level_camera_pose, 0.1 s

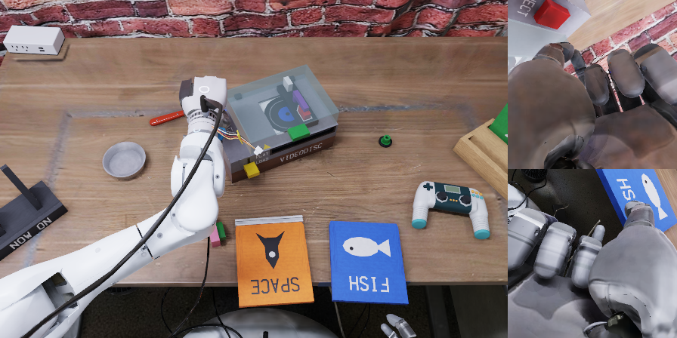R 251 854 188, -60 13 79, -2 -99 15, 38, tips -62 -141 235, -59 -187 235, -28 -144 134, -8 -148 132, 10 -153 129. L -71 739 623, -8 90 42, -36 -42 83, 0, tips -58 162 212, -60 168 213, -32 146 134, -10 144 129, 6 152 117. Camera 880, 0 85 53, 100 0 0
R563714297440513579498401515038t500500500i500500500m500500500r500500500l500500500 L482685406492590542464458583000t500500500i500500500m500500500r500500500l500500500

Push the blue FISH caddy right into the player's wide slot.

R574715298454512588500401514040t500499500i500501500 Lt499499501i500499500
